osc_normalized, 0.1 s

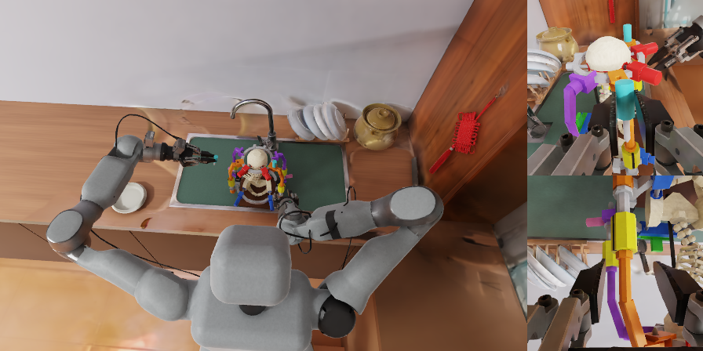R 456 -72 177, 81 12 -58, -13 99 2, 43. L 513 194 290, 10 -96 -27, -99 -10 -3, 14. Camera -163 -35 1227, 55 3 -84, 6 -100 0

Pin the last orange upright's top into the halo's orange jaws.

[0.010, 0.000, -0.027, 0.000, 0.006, -0.013, 0.14, 0.023, -0.124, 0.077, -0.109, 0.004, -0.016, 1.00]
